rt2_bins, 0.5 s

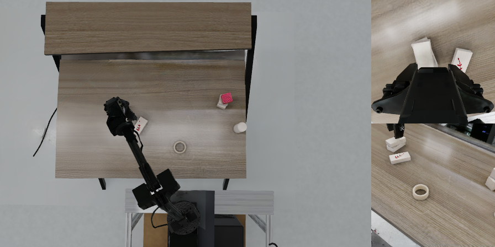R 321 195 72, 0 1 -100, -35 -94 -1, 46. Camera 214 -6 1150, 7 0 -100, 1 -100 0

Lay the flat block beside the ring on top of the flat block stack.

0 112 104 118 127 128 108 44
